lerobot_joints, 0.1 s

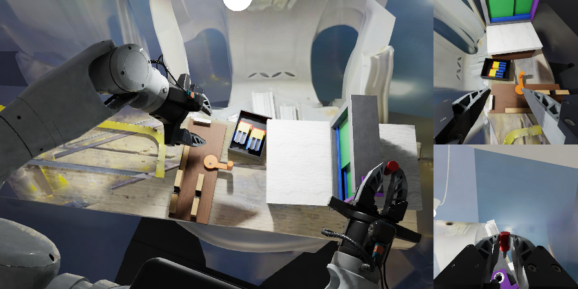R joints -97 -37 26 -114 12 -30 -74, 345 -186 293, 100 -6 7, -6 -100 -2, 16. L joints 76 -42 -52 -88 -1 15 -56, 361 154 125, 10 -57 -82, -99 -17 0, 60. Camera 88 22 992, 27 10 -96, 35 -94 0
{"right_j1.pos": -97.1, "right_j2.pos": -37.2, "right_j3.pos": 26.5, "right_j4.pos": -114.4, "right_j5.pos": 12.1, "right_j6.pos": -30.1, "right_j7.pos": -73.6, "right_grip.pos": 21, "left_j1.pos": 76.3, "left_j2.pos": -42.5, "left_j3.pos": -52.5, "left_j4.pos": -88.0, "left_j5.pos": -1.2, "left_j6.pos": 15.2, "left_j7.pos": -56.5, "left_grip.pos": 76}

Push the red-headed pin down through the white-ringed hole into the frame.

{"right_j1.pos": -98.3, "right_j2.pos": -38.2, "right_j3.pos": 26.0, "right_j4.pos": -113.2, "right_j5.pos": 8.4, "right_j6.pos": -30.4, "right_j7.pos": -74.8, "right_grip.pos": 0, "left_j1.pos": 76.3, "left_j2.pos": -42.5, "left_j3.pos": -52.5, "left_j4.pos": -88.0, "left_j5.pos": -1.2, "left_j6.pos": 15.2, "left_j7.pos": -56.5, "left_grip.pos": 76}
